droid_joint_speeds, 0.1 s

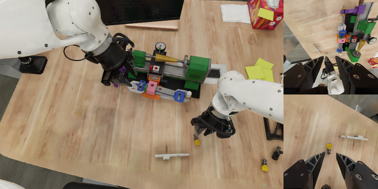R joints 17 -42 -50 -99 -36 -54 23, 335 -212 72, -23 12 -96, -25 95 18, 32. L joints -34 -47 35 -100 122 -22 56, 402 57 290, -1 -46 -89, 98 -18 9, 35. Camera 81 -15 802, 47 6 -88, 13 -99 0

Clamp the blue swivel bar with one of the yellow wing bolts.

[-0.09, -0.02, 0.00, 0.04, -0.11, 0.07, -0.08, 0.59, 0.00, 0.00, 0.00, 0.00, 0.00, 0.00, 0.00, 0.55]
